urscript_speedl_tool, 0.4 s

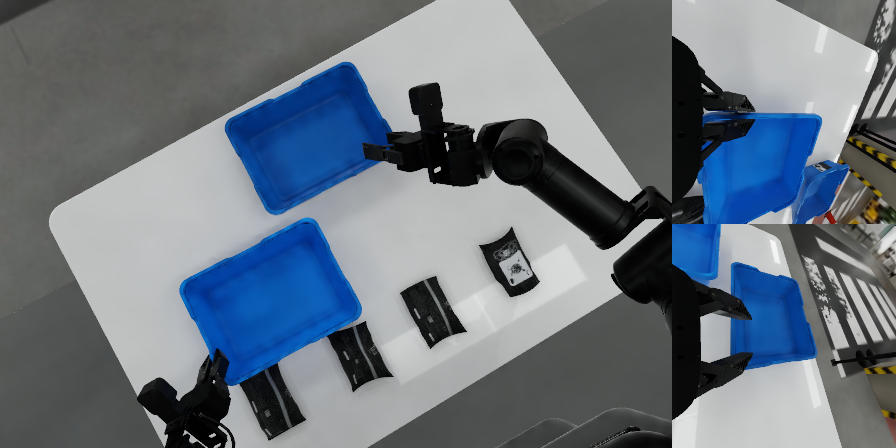R 82 1038 325, -53 77 35, 82 36 44, 59. L -245 1109 -107, 0 78 63, 82 -36 45, 12. Camera 1167, 0 99 15, 100 0 0

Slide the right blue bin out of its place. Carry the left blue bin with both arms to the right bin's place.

speedl(in_tool([-0.079, -0.083, -0.014, 0.00, 0.00, 0.00]), a=5) # right
rq_move(101) # right
speedl(in_tool([0.000, 0.000, 0.000, 0.00, 0.00, 0.00]), a=5) # left
rq_move(255) # left
